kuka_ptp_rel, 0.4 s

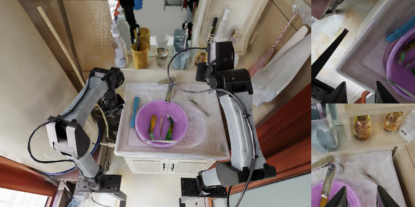R joints 11 83 112 -67 14 11, 363 -218 420, 80 -8 -59, -11 -99 -1, 31. L joints -14 98 95 -91 -1 -52, 280 184 200, -6 3 -100, 62 -79 -6, 32. Camera -121 -35 873, 57 3 -82, 4 -100 -1

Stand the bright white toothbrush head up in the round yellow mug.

R: PTP_REL {A1 -6.23, A2 -5.62, A3 -4.47, A4 -4.35, A5 -4.98, A6 -3.44}
R: GRIP(32.3)
L: PTP_REL {A1 -2.53, A2 4.29, A3 0.00, A4 0.17, A5 2.72, A6 -8.44}
L: GRIP(32.3)
